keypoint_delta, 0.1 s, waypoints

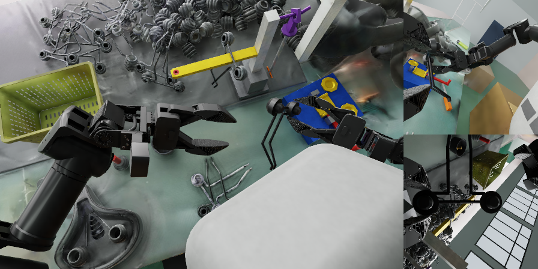R 238 651 264, -85 19 49, 33 -54 78, 41. L 60 559 172, 97 26 -1, -21 76 -61, 58. Camera 894, 0 96 29, 100 0 0

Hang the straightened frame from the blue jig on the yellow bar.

R459517507493435496463473428 L500500499500505498501498504
